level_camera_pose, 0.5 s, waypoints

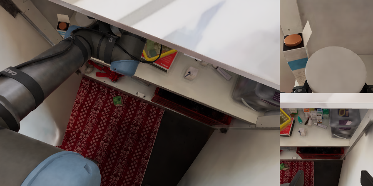R 268 293 -125, 20 85 49, 93 0 -38, 88. L -199 619 385, -74 56 37, 45 0 89, 66. Camera 1253, 0 98 18, 100 0 0
R567573219520585549593500462088 L450655346426556537545500589066

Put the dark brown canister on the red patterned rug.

L455656309436556552563500578026
